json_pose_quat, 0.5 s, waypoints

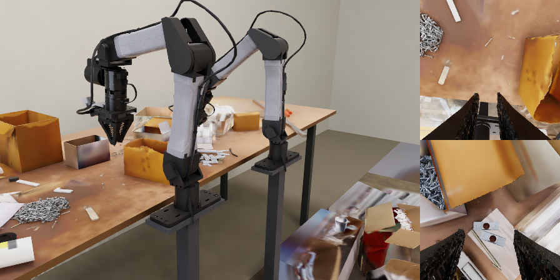R 377 -174 76, 53 -4 -85, -3 -100 3, 65. L 250 248 157, 8 2 -100, 16 -99 -1, 26. Camera -580 854 454, 60 -74 -29, -78 -63 0
{"right": {"position": [0.377, -0.174, 0.076], "rotation": [0.019, 0.961, -0.010, 0.277], "gripper": 0.065}, "left": {"position": [0.250, 0.248, 0.157], "rotation": [0.008, -0.996, -0.082, -0.039], "gripper": 0.026}}

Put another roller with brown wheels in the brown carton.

{"right": {"position": [0.386, -0.169, 0.053], "rotation": [0.000, 0.959, 0.000, 0.282]}, "left": {"position": [0.250, 0.248, 0.156], "rotation": [0.008, -0.996, -0.082, -0.038]}}
